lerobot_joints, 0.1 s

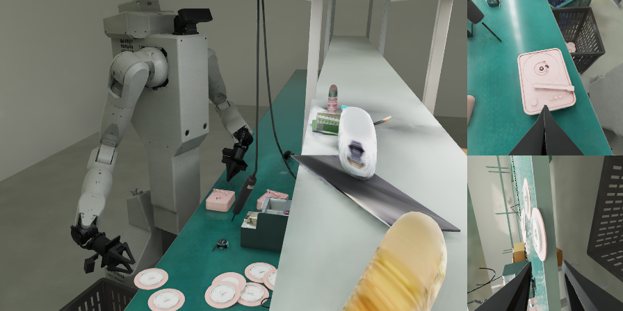R joints 27 0 -48 95 -93 -52 4, 304 -553 14, 95 8 -31, -31 -2 -95, 38. L joints -18 44 -27 -128 -7 31 50, 264 55 93, 6 -70 -72, -100 -10 1, 0. Camera 1204 -1276 796, -53 77 -34, 82 57 0
{"right_j1.pos": 27.4, "right_j2.pos": 0.0, "right_j3.pos": -47.9, "right_j4.pos": 94.8, "right_j5.pos": -93.3, "right_j6.pos": -52.0, "right_j7.pos": 3.6, "right_grip.pos": 42, "left_j1.pos": -17.9, "left_j2.pos": 44.3, "left_j3.pos": -27.3, "left_j4.pos": -128.3, "left_j5.pos": -7.0, "left_j6.pos": 31.3, "left_j7.pos": 50.5, "left_grip.pos": 0}

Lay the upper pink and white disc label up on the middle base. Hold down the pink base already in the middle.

{"right_j1.pos": 27.5, "right_j2.pos": -0.2, "right_j3.pos": -47.8, "right_j4.pos": 94.8, "right_j5.pos": -92.2, "right_j6.pos": -51.3, "right_j7.pos": 5.1, "right_grip.pos": 44, "left_j1.pos": -17.9, "left_j2.pos": 44.3, "left_j3.pos": -27.2, "left_j4.pos": -128.4, "left_j5.pos": -7.1, "left_j6.pos": 31.2, "left_j7.pos": 50.3, "left_grip.pos": 0}
